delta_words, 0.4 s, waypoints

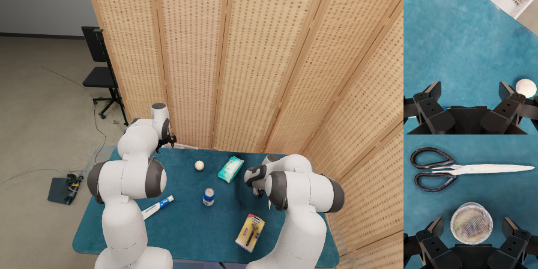R 397 1122 595, 0 100 0, -28 0 -96, 85. L -186 927 750, 0 100 -1, 86 0 51, 84. Camera 1154, 3 73 69, 100 -4 0

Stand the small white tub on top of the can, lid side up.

R down 12 away 2 tipleft 1 close 40 L right 0 tipaway 0 open 1
